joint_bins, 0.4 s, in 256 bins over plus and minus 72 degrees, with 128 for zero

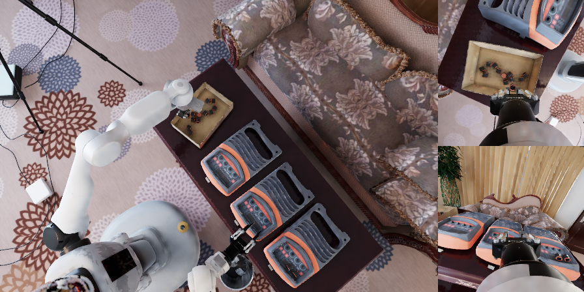R joints 13 26 -50 127 94 -23 56, 584 -170 161, 93 11 -36, 19 -96 19, 39. L joints 123 65 -41 -49 -73 20 71, 612 408 66, 0 0 -100, -87 -50 0, 21. Camera 500 -24 1447, 11 16 -98, 84 -55 0

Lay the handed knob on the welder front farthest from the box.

124 154 116 127 97 129 139 100 113 127 120 107 119 134 118 24
